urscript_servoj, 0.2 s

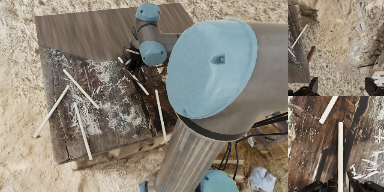R joints 77 -71 114 -133 -90 -28, 540 -289 46, -1 0 -100, -26 97 0, 20. L joints 72 -126 111 -103 -82 -16, 374 354 440, 49 -2 -87, 0 100 -2, 87. Camera 74 4 763, 40 -34 -85, -37 -91 19
servoj([1.3421, -1.2386, 1.9874, -2.3143, -1.5743, -0.4895]) # right
rq_move(196) # right
servoj([1.2529, -2.2067, 1.9342, -1.7927, -1.4383, -0.2841]) # left
rq_move(1) # left

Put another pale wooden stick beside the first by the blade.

servoj([1.3274, -1.2602, 2.0114, -2.3168, -1.5743, -0.4816]) # right
rq_move(194) # right
